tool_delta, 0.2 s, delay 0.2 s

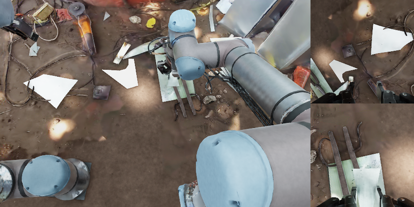R 83 792 449, 0 100 -1, -100 0 1, 35. L -398 568 464, 32 94 14, -89 25 38, 40. Camera 897, 1 93 38, 100 -1 0

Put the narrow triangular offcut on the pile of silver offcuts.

R420349495500500501491 L512600588546537526499
